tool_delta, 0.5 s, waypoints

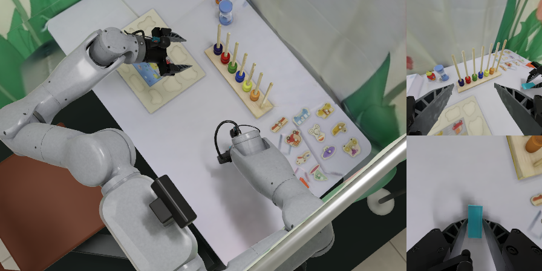R 104 1737 401, -7 98 20, 94 0 35, 26. L -53 1565 657, 80 57 18, 22 1 -98, 78. Camera 1780, 0 97 26, 100 0 0

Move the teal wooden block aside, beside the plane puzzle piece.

R445591483505499482489
